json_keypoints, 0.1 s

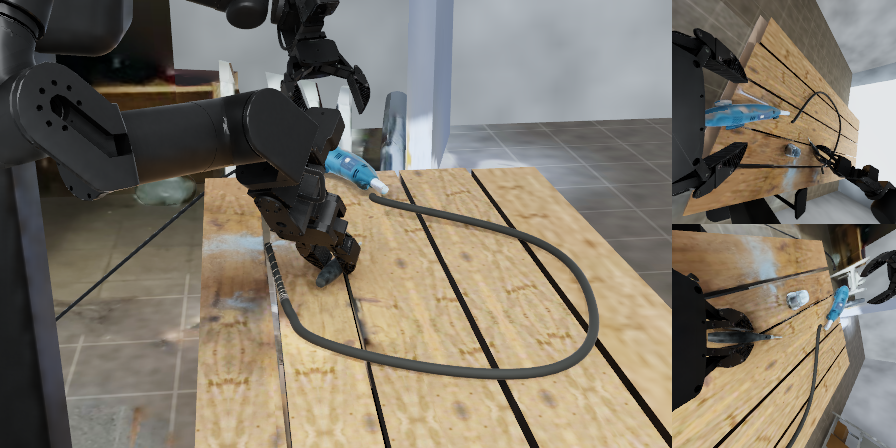R 289 -52 20, 32 59 -74, 88 -48 0, 25. L 335 377 105, 25 -67 -70, -94 -35 0, 105. Camera 173 -1234 547, 9 93 -37, 99 -10 -1
{"right": {"points": [250.9, -122.0, 109.9, 269.6, -41.1, 20.4, 308.9, -62.3, 20.6]}, "left": {"points": [304.7, 456.7, 189.1, 276.3, 354.7, 104.7, 393.4, 399.0, 104.6]}}

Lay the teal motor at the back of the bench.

{"right": {"points": [250.9, -121.8, 109.8, 280.5, -46.7, 20.4, 298.1, -56.2, 20.5]}, "left": {"points": [305.5, 458.1, 189.1, 276.7, 356.2, 104.8, 393.9, 400.1, 104.6]}}
